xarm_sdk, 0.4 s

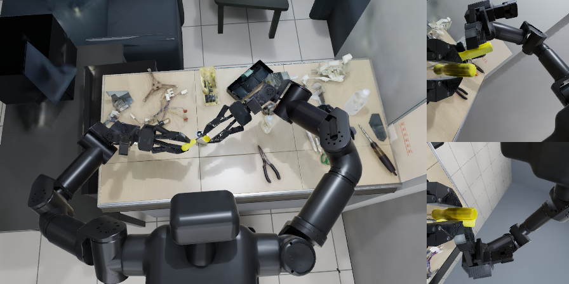R 368 -9 248, -52 80 -30, 72 60 34, 22. L 354 67 212, -16 -98 -9, -76 18 -62, 22. Camera 20 -37 1276, 31 1 -95, 0 -100 -1
right.set_servo_cartesian([367.8, -9.0, 248.3, 131.4, -62.7, 174.9])
right.set_gripper_position(184)
left.set_servo_cartesian([354.0, 67.5, 211.9, -98.5, -51.1, 177.5])
left.set_gripper_position(184)

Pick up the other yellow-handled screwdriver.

right.set_servo_cartesian([367.7, -10.0, 245.9, 132.5, -62.8, 173.8])
right.set_gripper_position(0)
left.set_servo_cartesian([352.1, 67.5, 209.9, -98.9, -51.1, 177.6])
left.set_gripper_position(3)
